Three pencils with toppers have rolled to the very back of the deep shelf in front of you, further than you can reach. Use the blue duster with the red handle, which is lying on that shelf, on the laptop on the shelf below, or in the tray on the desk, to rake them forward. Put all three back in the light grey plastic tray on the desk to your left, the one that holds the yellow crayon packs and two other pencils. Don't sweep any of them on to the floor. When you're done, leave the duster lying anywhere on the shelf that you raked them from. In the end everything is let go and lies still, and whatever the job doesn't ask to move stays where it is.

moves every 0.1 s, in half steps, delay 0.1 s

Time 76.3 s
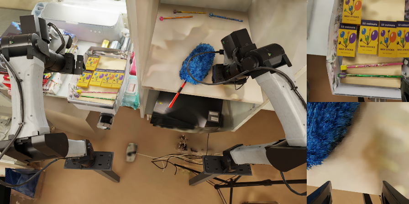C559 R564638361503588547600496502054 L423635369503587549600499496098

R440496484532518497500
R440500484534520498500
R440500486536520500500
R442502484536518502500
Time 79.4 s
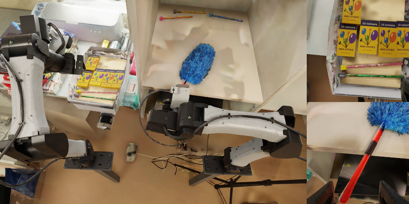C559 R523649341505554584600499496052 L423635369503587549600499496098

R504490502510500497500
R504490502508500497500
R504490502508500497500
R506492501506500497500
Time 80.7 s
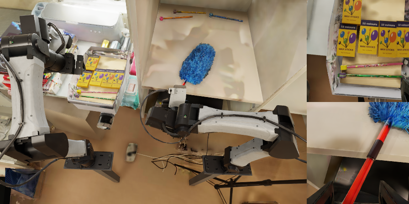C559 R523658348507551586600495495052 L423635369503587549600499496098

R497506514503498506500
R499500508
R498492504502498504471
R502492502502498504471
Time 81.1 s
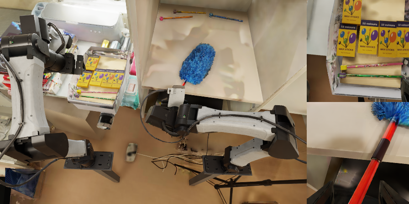C559 R523660350506550586600496495045 L423635369503587549600499496098

R504492502500500502485
R506492501
R506492501
R506492501
R506492501500500502490
R506492501500500502490
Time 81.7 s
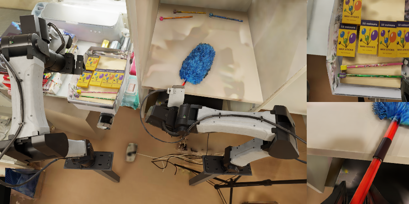C559 R522660350506550586600496496022 L423635369503587549600499496098

R506492501500500502494
R506492501
R506492501
R506494501
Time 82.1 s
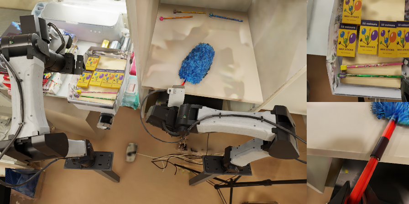C559 R522660350505550586600497496015 L423635369503587549600499496098

R504496502500500500485
R502500500500500500485
R500502500500500498492
hold
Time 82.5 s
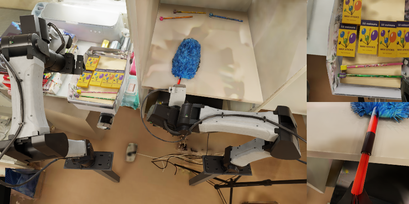C559 R523659350505551586600498496002 L423635369503587549600499496098

hold
hold
hold
hold
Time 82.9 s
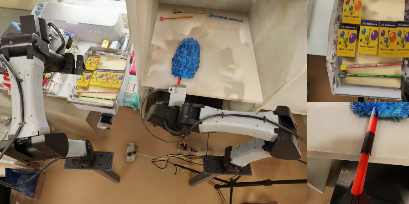C559 R523659350505551586600498496002 L423635369503587549600499496098

R500478500
R498456500
R496440500
R494434503
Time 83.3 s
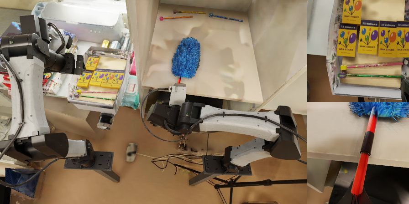C559 R523658350506551586600496496002 L423635369503587549600499496098

R500448502
R502462500
R500474500
R498482502
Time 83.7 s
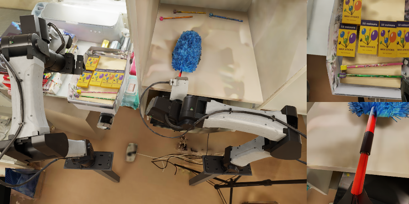C559 R523648350505551586600498496002 L423635369503587549600499496098

R498488502
R496492502
R494492503
R494492503
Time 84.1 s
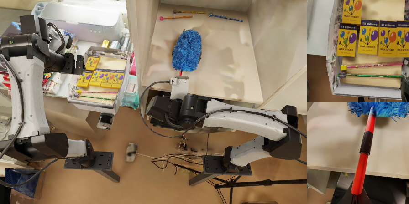C559 R524648350506551586600496496002 L423635369503587549600499496098

R492490505
R492490505
R492490503
R492490503
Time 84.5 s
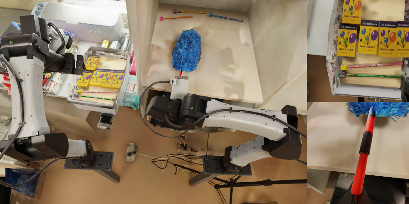C559 R524648350506551586600496496001 L423635369503587549600499496098

R492490503
R492490505
R492490505
R492492505
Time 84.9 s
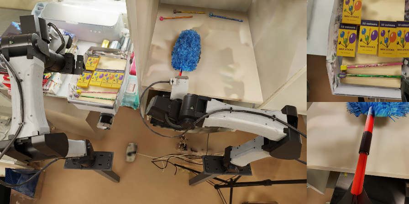C559 R524648350506551586600495496001 L423635369503587549600499496098

R492490503
R492490503
R492490503
R492490503
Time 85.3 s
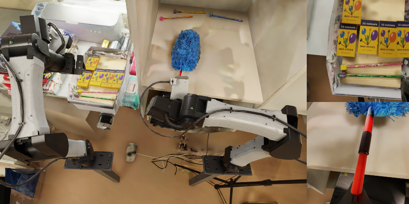C559 R524648350506551586600495496001 L423635369503587549600499496098

R492490505
R494492505
R494494503
R494494503
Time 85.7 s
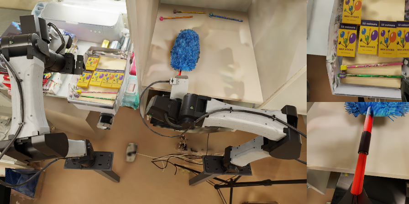C559 R523647350506551586600496496001 L423635369503587549600499496098

R494494503
R494494503
R494494503
R496494502
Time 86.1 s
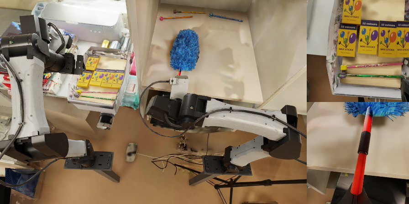C559 R523647350506551586600496496001 L423635369503587549600499496098

R496494502
R496494502
R496494502
R496494502
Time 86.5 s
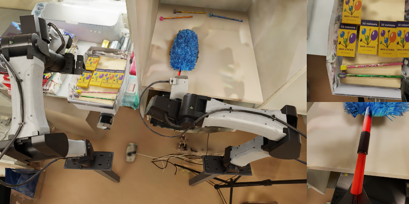C559 R523647350506551586600496496001 L423635369503587549600499496098

R496494502
R496494502
R496494502
R496494502
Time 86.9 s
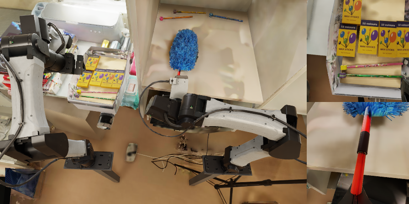C559 R523647350506551586600496495001 L423635369503587549600499496098

R498496502
R500496502
hold
hold
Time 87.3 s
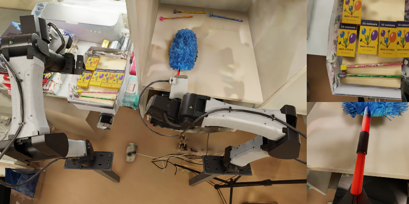C559 R523647350506551586600497495001 L423635369503587549600499496098

hold
hold
hold
hold
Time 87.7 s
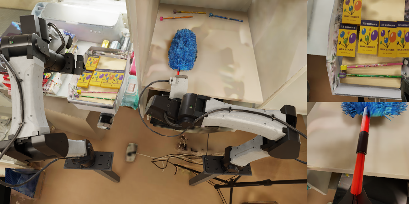C559 R523647350506551586600497495001 L423635369503587549600499496098

hold
hold
hold
hold
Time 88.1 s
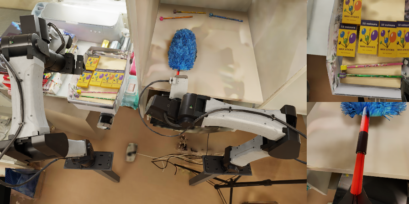C559 R523647350506551586600497495001 L423635369503587549600499496098

hold
hold
hold
hold
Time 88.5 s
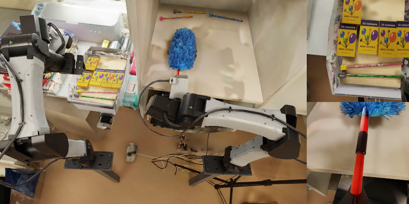C559 R523647350506551586600497495001 L423635369503587549600499496098

hold
hold
hold
hold
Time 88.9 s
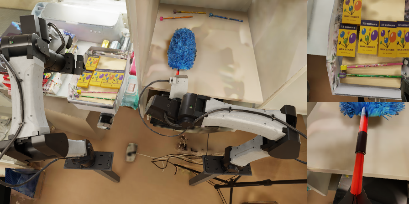C559 R523647350506550586600497495001 L423635369503587549600499496098

hold
hold
hold
hold
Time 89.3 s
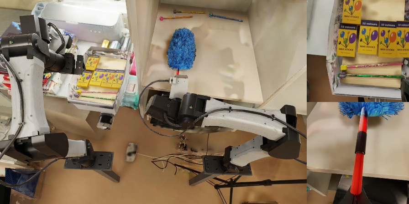C559 R523647350506550586600497495000 L423635369503587549600499496098

hold
hold
hold
hold
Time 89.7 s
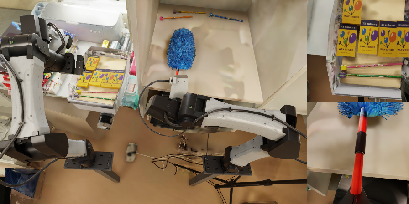C559 R523647350506550586600497495000 L423635369503587549600499496098

hold
hold
hold
hold
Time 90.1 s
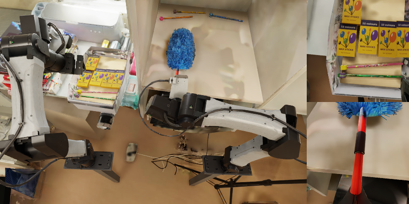C559 R523647350506550586600497495000 L423635369503587549600499496098

hold
hold
hold
hold
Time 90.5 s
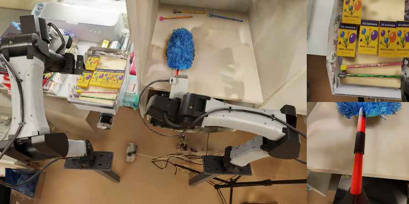C559 R523647350506550586600497495000 L423635369503587549600499496098

hold
hold
hold
hold
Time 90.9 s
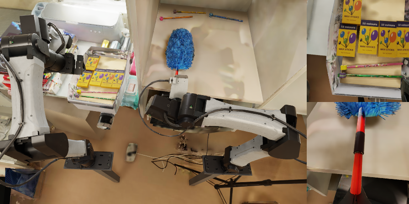C559 R523647350506550586600497495000 L423635369503587549600499496098

hold
hold
hold
hold
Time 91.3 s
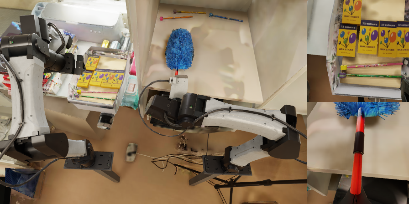C559 R523647350506550586600497495000 L423635369503587549600499496098

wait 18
R514486521498500500500
R526470540494500503500
R538456554492498505500
R538448556491494507500
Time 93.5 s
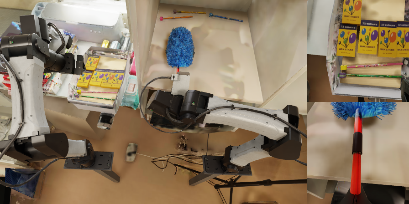C559 R526645354508551586600496493000 L423635369503587549600499496098

R530450553491488507500
R521454552490484505500
R519462552488482505500
R520462554490480505500
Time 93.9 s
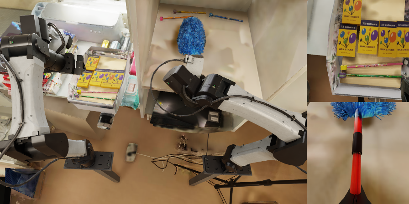C559 R535637364510554584599498490000 L423635369503587549600499496098

R522462554491476507500
R522460554493474509500
R522460554495472511500
R518462556499468512500
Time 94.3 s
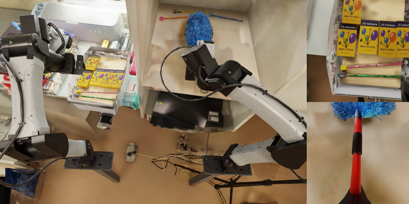C559 R544634373509558581600496492000 L423635369503587549600499496098

R518464556501466512500
R516462557503464514500
R514458559507460513500
R512454559511458513500
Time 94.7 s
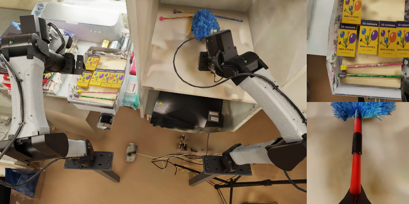C559 R556632383504562578600497497000 L423635369503587549600499496098

R512456561513456513500
R513458563515454512500
R513462567517454512500
R513466569519452510500
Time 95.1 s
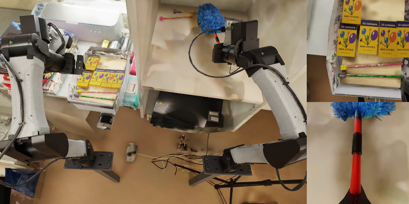C559 R566629389497562578600500505000 L423635369503587549600499496098

R513466567523450510500
R515460565527450509500
R519458562531448509500
R521454562533448509500
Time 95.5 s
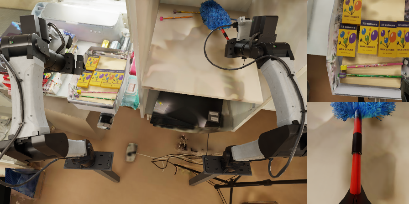C559 R579630398486561578599501516000 L423635369503587549600499496098

R511456569533448507500
R498458575531450505500
R470464578524456503500
R451468569519464504500
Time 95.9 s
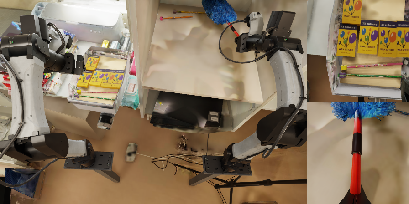C559 R588630408476556579596501528000 L423635369503587549600499496098

R445470554515470505500
R444472544513476505500
R448476538509478505500
R453484533507480505500
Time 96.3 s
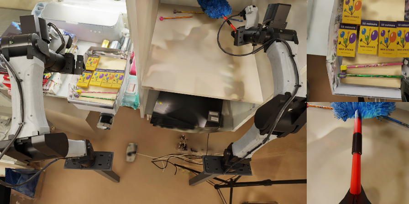C559 R585629416472554579594499534000 L423635369503587549600499496098

R459490530505482506500
R462494524503484506500
R464492524504486504500
R464490524504486504500
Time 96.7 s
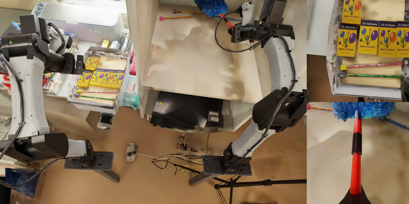C559 R583629419471555578593499536000 L423635369503587549600499496098

R466488524505486506500
R466490524505486506500
R468492519505486506500
R467492515505486506500
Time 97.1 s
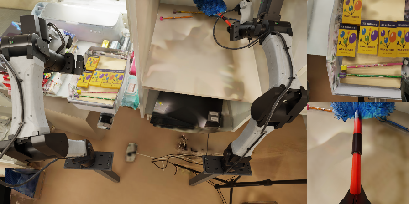C559 R582628422471556577593498536000 L423635369503587549600499496098

R469490513507486507500
R471488511507486507500
R471488511509486507500
R471488511509486507500
R471488511509486507500
R471488511509486507500
R471488511509486507500
R473488511507486507500
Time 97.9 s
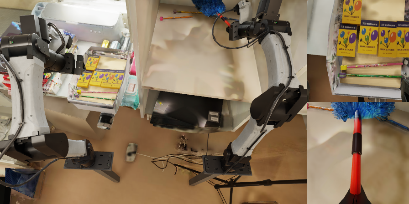C559 R582629422471557577593498536000 L423635369503587549600499496098

R477492510507488507500
R483496506505492506500
R488492503504494504500
R488494501502494504500
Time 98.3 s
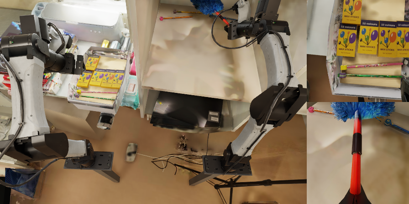C559 R580628424468555577592499539000 L423635369503587549600499496098

R490496501500494504500
R490498501500494504500
R490496501500494504500
R490496501500494504500
R490496501500494504500
R490496499500494504500
R490494499502494504500
R492494499
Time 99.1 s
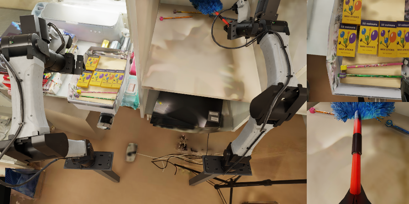C559 R579628424467554577592500540000 L423635369503587549600499496098

R494494499
R494496499
R496494500
R496496500
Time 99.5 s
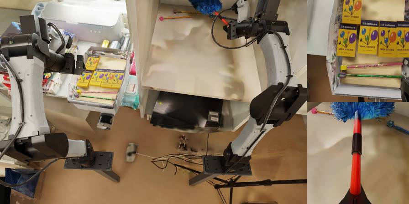C559 R579628424466554577591500541000 L423635369503587549600499496098

R498496500
R498496500
R498496500
hold
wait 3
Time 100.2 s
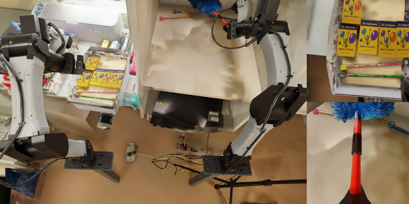C559 R579628424465554577591500541000 L423635369503587549600499496098

hold
hold
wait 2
R481516514492506497500
R461532528485512493500
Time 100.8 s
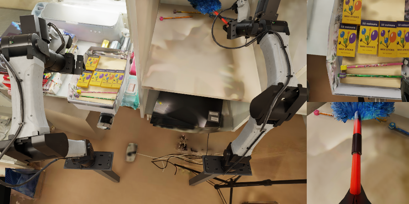C559 R578628424465553577591500542000 L423635369503587549600499496098

R444548542479518490500
R459552530479518492500
R476566525475522493500
R488572519473526491500
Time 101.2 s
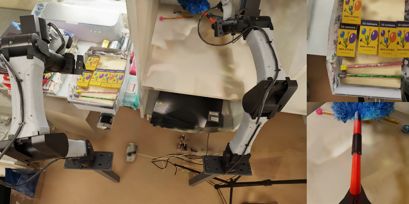C559 R567632430467558574591499542000 L423635369503587549600499496098

R494556519477526492500
R499564506477520492500
R505570489477514494500
R515552488483512496500
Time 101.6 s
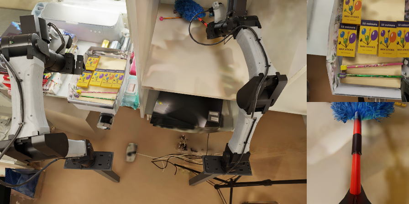C559 R564640433473565571593500535000 L423635369503587549600499496098

R517546486485512495500
R511532453479512494500
R506522421473512493500
R503512393469514489500
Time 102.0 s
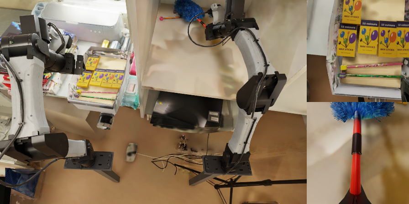C559 R563642433474565571594500535000 L423635369503587549600499496098

R504512401469512491500
R505514397469512491500
R507518395469512491500
R506518381469512489500
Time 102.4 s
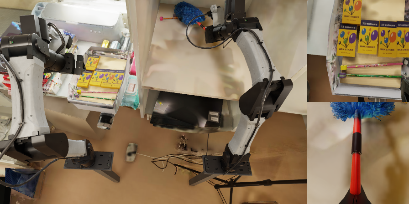C559 R561639423476570568594500533000 L423635369503587549600499496098

R507522397471512489500
R509526394473512489500
R511532394473512489500
R510534382473512489500
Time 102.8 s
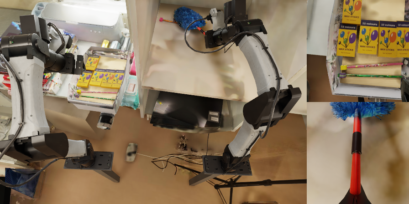C559 R559637411478573565595500532000 L423635369503587549600499496098

R512532400475512491500
R514534398475512491500
R515540396477512488500
R514542382477512488500
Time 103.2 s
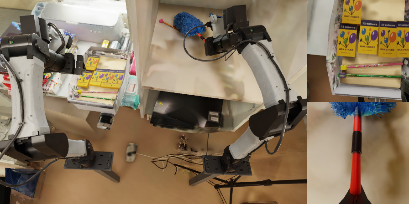C559 R558636399480575563595500530000 L423635369503587549600499496098

R514538402479512488500
R516536402479512488500
R518538402478514486500
R518540387480514486500
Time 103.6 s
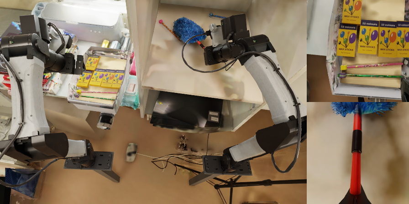C559 R556636387481576562596500529000 L423635369503587549600499496098

R522538403480514486500
R526536403480514486500
R526536403482516484500
R525538389482516484500
